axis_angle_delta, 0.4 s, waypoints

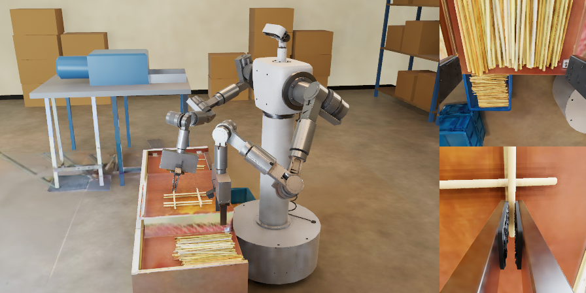R 560 70 98, 23 8 -97, 95 -24 21, 4. L 483 478 162, 0 0 -100, -19 -98 0, 94. Camera 953 1733 922, -33 -88 -34, -94 35 0

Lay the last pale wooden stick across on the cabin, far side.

right position: 0.0 0.0 0.2; rotation: -0.13 -0.02 0.99 0.5; gripper: 1.9
left gripper: 9.3
